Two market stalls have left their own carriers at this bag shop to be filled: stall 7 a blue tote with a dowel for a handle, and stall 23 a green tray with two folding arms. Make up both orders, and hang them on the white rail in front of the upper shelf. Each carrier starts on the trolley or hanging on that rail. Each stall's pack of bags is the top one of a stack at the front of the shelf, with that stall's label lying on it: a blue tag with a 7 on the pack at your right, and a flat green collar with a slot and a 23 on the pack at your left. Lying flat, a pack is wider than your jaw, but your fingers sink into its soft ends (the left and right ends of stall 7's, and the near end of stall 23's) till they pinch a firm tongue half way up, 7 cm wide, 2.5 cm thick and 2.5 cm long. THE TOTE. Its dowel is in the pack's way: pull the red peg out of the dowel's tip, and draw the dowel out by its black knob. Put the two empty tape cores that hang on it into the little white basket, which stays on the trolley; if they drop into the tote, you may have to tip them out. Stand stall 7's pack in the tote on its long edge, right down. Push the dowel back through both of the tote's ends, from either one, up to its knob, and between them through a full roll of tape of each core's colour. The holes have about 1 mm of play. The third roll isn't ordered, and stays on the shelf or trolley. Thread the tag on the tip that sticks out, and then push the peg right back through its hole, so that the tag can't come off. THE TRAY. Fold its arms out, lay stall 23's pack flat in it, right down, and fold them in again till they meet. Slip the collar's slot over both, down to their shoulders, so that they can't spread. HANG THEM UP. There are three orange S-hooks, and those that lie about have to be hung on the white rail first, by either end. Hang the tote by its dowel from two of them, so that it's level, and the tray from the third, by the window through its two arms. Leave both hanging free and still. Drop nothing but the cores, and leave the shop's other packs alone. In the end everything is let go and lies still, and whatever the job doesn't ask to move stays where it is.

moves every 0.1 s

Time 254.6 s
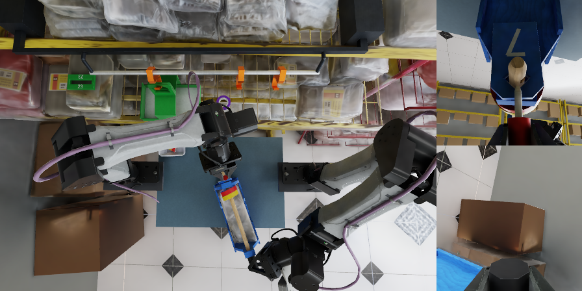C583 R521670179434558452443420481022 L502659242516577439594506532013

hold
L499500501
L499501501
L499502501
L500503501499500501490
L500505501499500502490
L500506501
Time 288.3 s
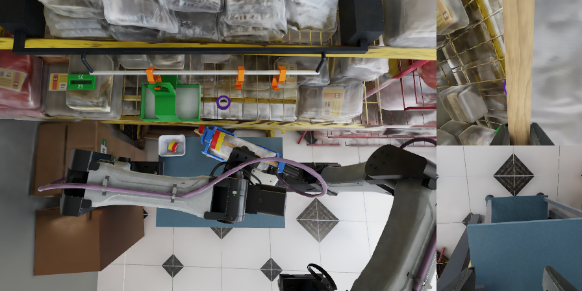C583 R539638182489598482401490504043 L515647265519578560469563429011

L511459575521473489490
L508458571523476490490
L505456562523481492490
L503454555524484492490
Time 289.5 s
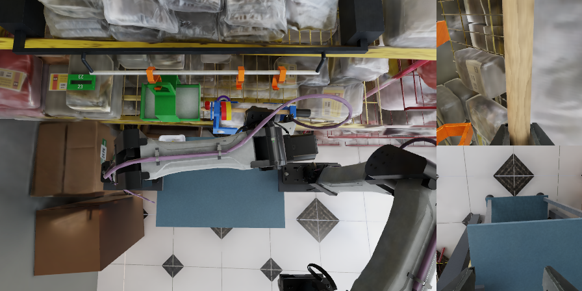C583 R539638182489598482401490504043 L521646290500569573494572431011

L496459515517498495490
L497461513515498494490
L496465511514498495490
L496470510512498496490
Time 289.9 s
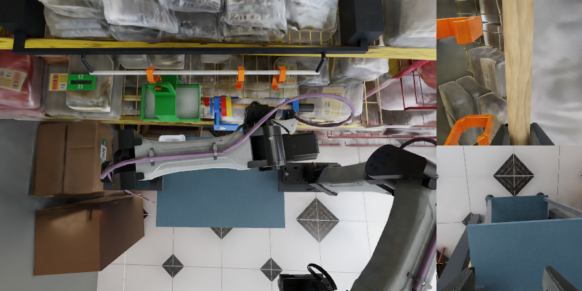C583 R539638182489598482401490504043 L521640292502564577497577436011

L496479509510498498490
L498489507507499500490
L499497504504499501490
L500501502
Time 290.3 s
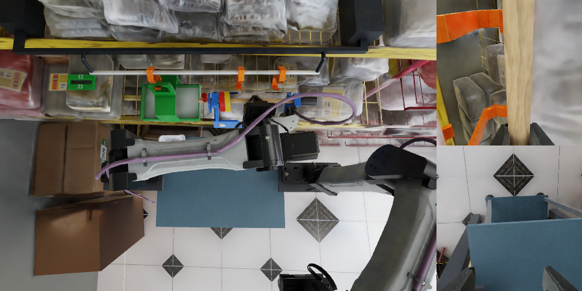C583 R539638182489598482401490504043 L520635294502559581499581441011

L500502501
L501503500
L501503500
L501504500
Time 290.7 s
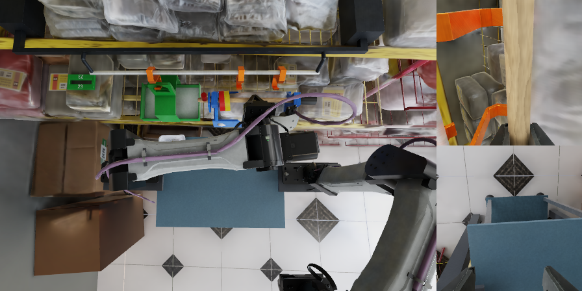C583 R539638182489598482401490504043 L520635294502558581499582442011

L501504500
L501504500
L501504500
L501504499
L501503506
L500503514
L500503520
L499503524
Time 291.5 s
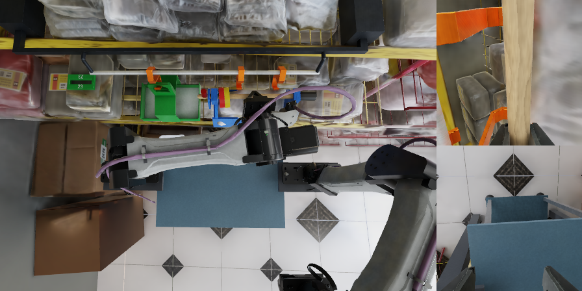C583 R539638182489598482401490504043 L520635298501558582500582442011

L500504523
L501506521
L502508518499503500490
L503510515499503499490
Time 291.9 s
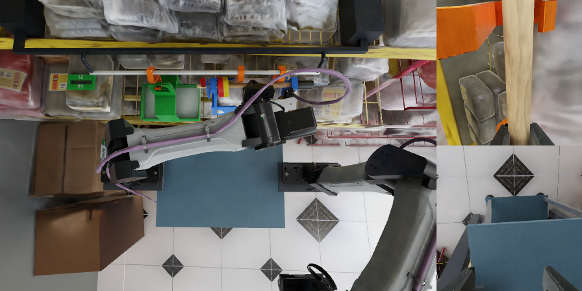C583 R539638182489598482401490504043 L519637305499557582499582443011

L503510512498503499490
L503505510498503498490
L504501506498503496490
L504501503498502496490
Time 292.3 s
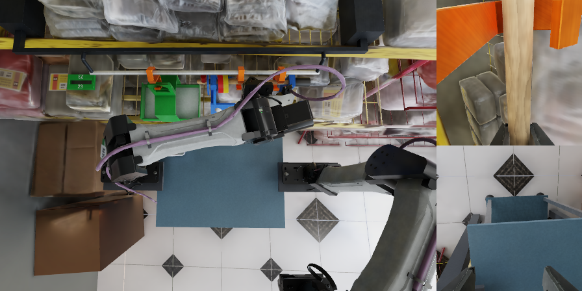C583 R539638182489598482401490504043 L519639308498556583497583444011

L503500500497502496490
L503498500497502496490
L503498500497502496490
L503498500497502496490
